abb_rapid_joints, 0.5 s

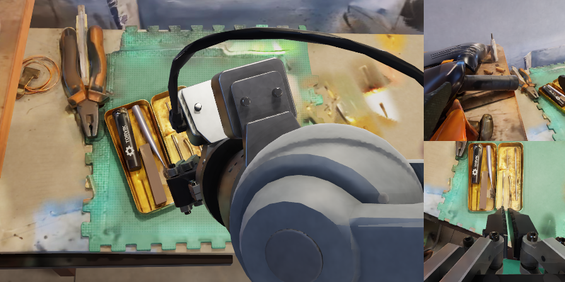R joints 34 60 -94 107 135 -11 47, 488 -25 150, 39 14 -91, 35 -94 0, 7. L joints 102 -64 -28 -127 -19 6 -9, 419 224 221, 96 -11 -27, -12 -99 -2, 100. Camera 297 1 705, 36 -6 -93, -2 -100 6
T_ROB_R: MoveAbsJ [33.8,60.5,-93.7,107.0,135.4,-10.9,47.0], vmax, fine, tool0;
T_ROB_R: g_MoveTo 7.3;
T_ROB_L: MoveAbsJ [101.6,-64.5,-27.8,-126.7,-18.6,6.3,-8.7], vmax, fine, tool0;
T_ROB_L: g_MoveTo 100.4;

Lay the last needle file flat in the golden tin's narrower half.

Stop;
